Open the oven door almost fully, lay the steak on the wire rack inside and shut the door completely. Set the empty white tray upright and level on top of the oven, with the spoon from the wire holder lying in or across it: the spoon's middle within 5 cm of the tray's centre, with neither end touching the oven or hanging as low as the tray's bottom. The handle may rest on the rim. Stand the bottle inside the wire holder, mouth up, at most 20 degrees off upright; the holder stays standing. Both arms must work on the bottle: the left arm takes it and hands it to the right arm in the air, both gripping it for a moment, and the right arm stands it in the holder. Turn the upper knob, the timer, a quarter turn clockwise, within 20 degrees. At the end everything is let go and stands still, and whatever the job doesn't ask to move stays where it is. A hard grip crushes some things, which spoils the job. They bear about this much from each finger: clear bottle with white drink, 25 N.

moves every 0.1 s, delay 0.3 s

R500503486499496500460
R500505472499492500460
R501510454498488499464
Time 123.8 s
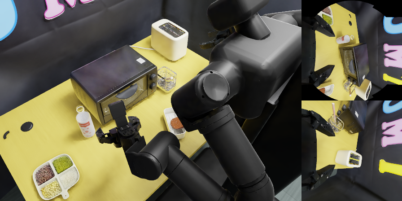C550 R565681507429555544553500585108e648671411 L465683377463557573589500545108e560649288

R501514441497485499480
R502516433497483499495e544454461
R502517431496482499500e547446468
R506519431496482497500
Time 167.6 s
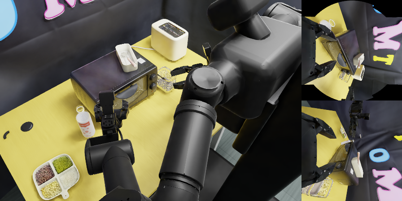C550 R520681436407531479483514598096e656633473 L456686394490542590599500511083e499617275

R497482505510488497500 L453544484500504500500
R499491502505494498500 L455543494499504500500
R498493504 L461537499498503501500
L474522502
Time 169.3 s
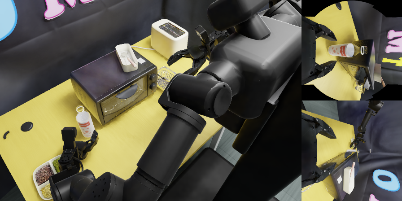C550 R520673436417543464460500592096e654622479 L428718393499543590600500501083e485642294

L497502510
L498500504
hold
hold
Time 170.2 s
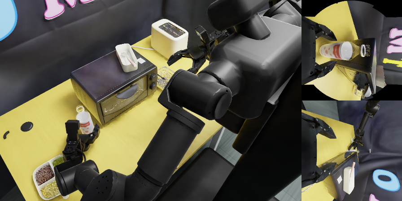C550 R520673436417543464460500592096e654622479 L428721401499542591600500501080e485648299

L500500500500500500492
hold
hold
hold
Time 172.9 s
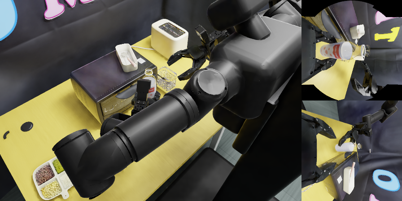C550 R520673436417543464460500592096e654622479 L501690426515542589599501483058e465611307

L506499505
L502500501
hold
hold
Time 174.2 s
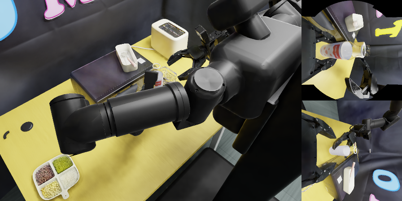C550 R520673436417543464460500592096e654622479 L510689435521542589597501477058e457610326

L528500511500503500500
L522501508
L519500505
L510500502
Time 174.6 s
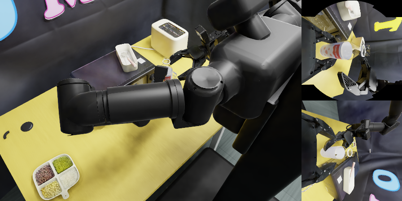C550 R520673436417543464460500592096e654622479 L521690441524542588596501473058e455612337

L505499500
hold
hold
hold
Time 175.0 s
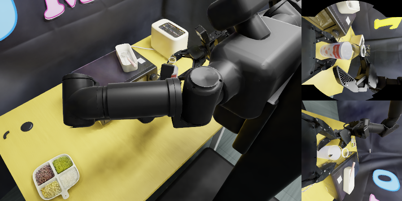C550 R520673436417543464460500592096e654623479 L524690442525542587596501472058e455613342

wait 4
R499501500499500500460
R499501501499500500460
R499501501500500500463
R500500500500500500482
R500500499500500500494
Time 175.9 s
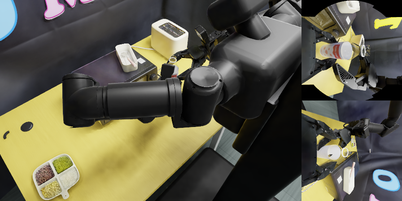C550 R519673436417542464460501592065e654623479 L525690442525542587596501472058e455613342

R500500500500500500494
R500500500500500500494
R500500500500500500504
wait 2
L499500500500501500534
L500500500500501500534
L499501500500500500527
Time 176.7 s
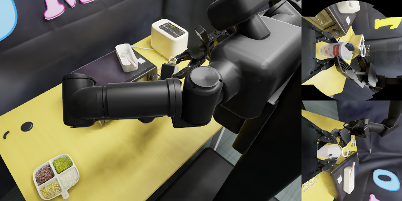C550 R519673436417542464460501592059e654623479 L525689442525542587596501472061e455613342

L499502500500499500510
R503500512500503500500 L495496488
R506500525500506500500 L494490476
R505502543500516500500 L490485467
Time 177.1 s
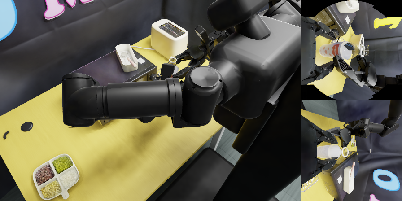C550 R519673436417542464460501592059e655622479 L524689442525542587596501472091e455612339

R503503553500523500500 L490483464
R500504548500526499500 L490485471
R496504543499527499500 L492487477
R492502533499525500500 L495492488
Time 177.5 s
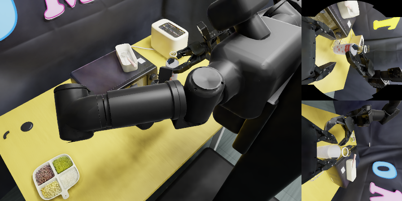C550 R520673452411541481480500598059e657618478 L521684430526542587596501472091e458610325

R491502532499525500500 L498496497
R492500522499518501500
R494499514499512501500
R497500508500507500500
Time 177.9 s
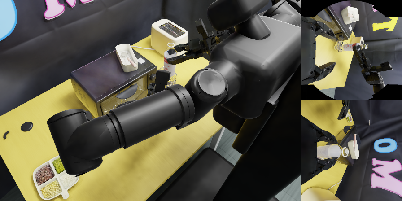C550 R518675470412543520522501598059e655623478 L519681424525542588596501473091e462608309

R498499502
hold
hold
hold
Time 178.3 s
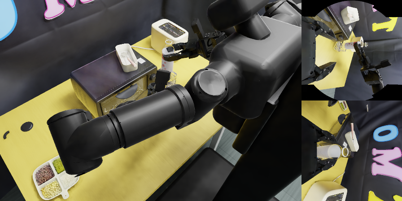C550 R517675473414543527530501595059e653628478 L519681424525541588596501472091e462608309

R499508500
R499518500500500501500
R500531499
R501538499
R501542498
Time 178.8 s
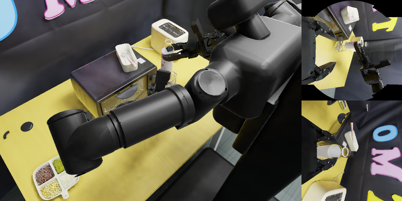C550 R516678474413541527530501595059e652631477 L519681424525542587596501472091e462608309

R502544498
R502541498
R502537498
R501525498e500515490
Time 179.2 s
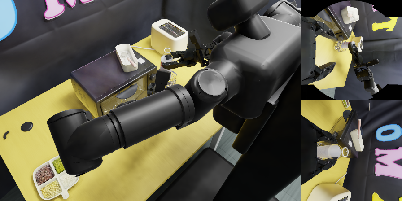C550 R516693474413541527530501595059e651638474 L519681424525542587596501472091e462608309

R502518498e501511491
R501508500
R501504500
hold
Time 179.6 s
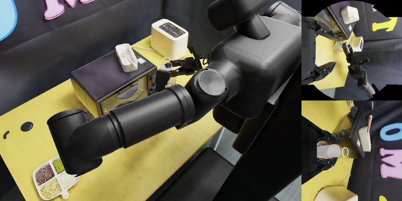C550 R516702473413542527530501595059e650643472 L519681424525542587596501472091e462608309

hold
hold
R500500500500500501525
R500500500500500501525
R500501500500500500520
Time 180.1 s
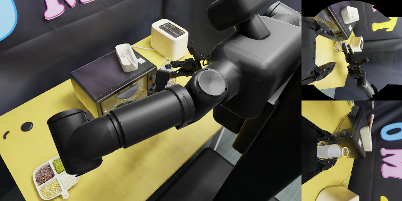C550 R516702473413541527530501595061e650643471 L519681424525542587596501472091e462608309

R500501499500500500508
R512495496
R524489492
R535485488
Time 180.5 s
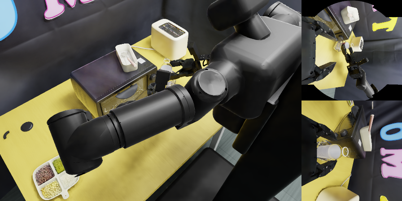C550 R516702473413541527530501595083e652642471 L519681424525542587596501472091e462608309

R540483486
R535487488
R527491490
R515496494
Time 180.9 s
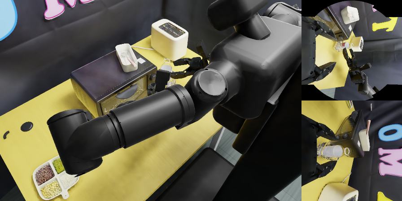C550 R530695470413540527531501595083e658632472 L519681424525542587596501472091e462608309

R506499497
hold
hold
hold
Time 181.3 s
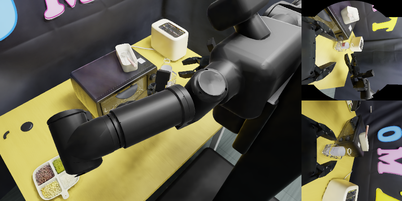C550 R535694468413541527530501595083e661626472 L519681424525542587596501472091e462608309

hold
hold
hold
hold
